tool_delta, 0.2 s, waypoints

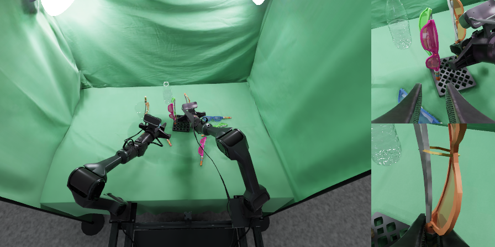R 2 975 685, -21 58 79, 97 0 26, 6. L -135 862 535, 36 47 81, 91 1 -41, 28. Camera 1026, -1 85 53, 100 2 0

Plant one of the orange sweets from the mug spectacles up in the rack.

R490494508500498499494 L500500500500500500501
